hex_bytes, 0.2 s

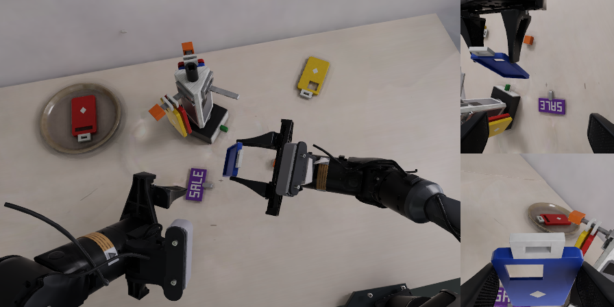R 18 555 214, -93 27 25, 18 -27 95, 60. L -82 485 95, 45 76 46, -11 56 -82, 79. Camera 764, 0 92 38, 100 0 0

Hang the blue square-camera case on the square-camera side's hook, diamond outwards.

7069138087F278B8AECEF800800800800800800329
